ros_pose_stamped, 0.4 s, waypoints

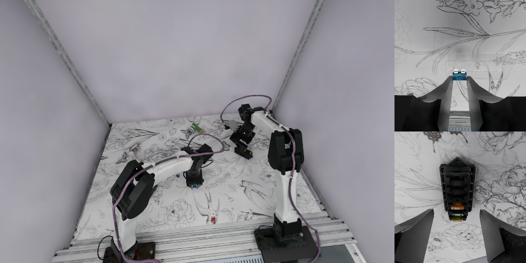R 437 -273 63, 10 14 -99, 76 -65 -1, 65. L 245 26 43, 15 2 -99, -1 -100 -2, 18. Camera -93 21 824, 66 -4 -75, -9 -100 -3
right_pose: {position: {x: 0.4371, y: -0.2733, z: 0.0632}, orientation: {x: -0.905, y: -0.416, z: -0.075, w: 0.041}}
right_gripper: {position: 0.0650}
left_pose: {position: {x: 0.2445, y: 0.0258, z: 0.0429}, orientation: {x: -0.997, y: 0.005, z: -0.074, w: 0.011}}
left_gripper: {position: 0.0177}

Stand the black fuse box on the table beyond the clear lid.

right_pose: {position: {x: 0.4366, y: -0.2735, z: 0.0379}, orientation: {x: -0.906, y: -0.416, z: -0.071, w: 0.040}}
right_gripper: {position: 0.0657}
left_pose: {position: {x: 0.2469, y: 0.0215, z: 0.0404}, orientation: {x: -0.997, y: -0.004, z: -0.075, w: 0.006}}
left_gripper: {position: 0.0000}
